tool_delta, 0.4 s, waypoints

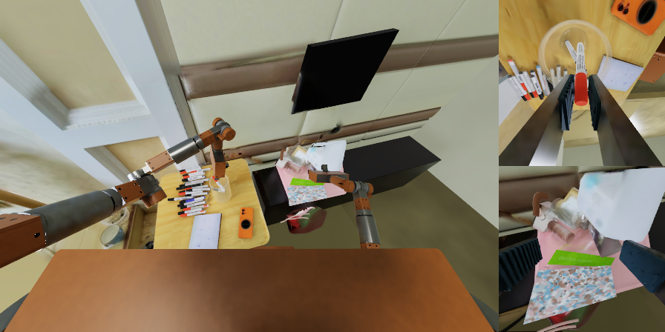R 395 744 538, 1 68 73, 100 1 -1, 88. L -158 663 454, -16 98 -15, 29 -10 -95, 14. Base. Camera 883, 1 79 62, 100 -1 0

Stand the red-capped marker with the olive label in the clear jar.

R500500500500500500500 L514498556500500500486 B500500500
